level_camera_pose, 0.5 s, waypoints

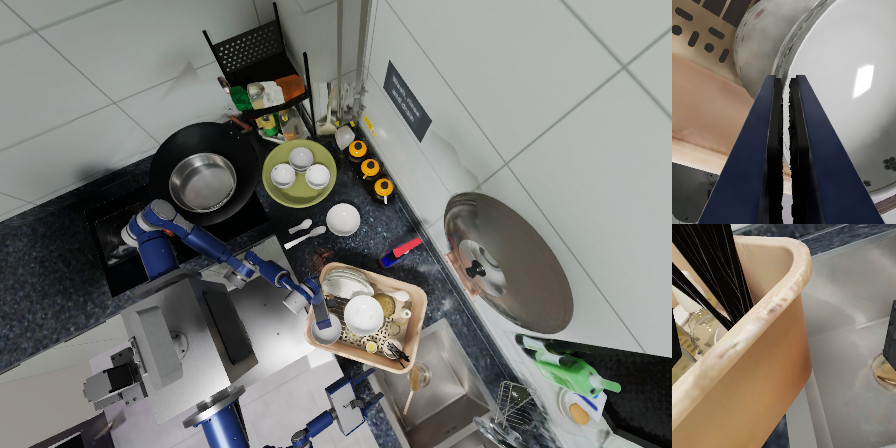R 139 1181 -275, 83 35 43, 34 28 -90, 86. L -47 1167 -36, 8 95 -29, 27 -30 -92, 2. Camera 1353, 0 97 26, 100 0 0
R535795181583535543534528410086 L488792241508595471527470408002

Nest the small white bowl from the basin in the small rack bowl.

L488793241508595471527470408000
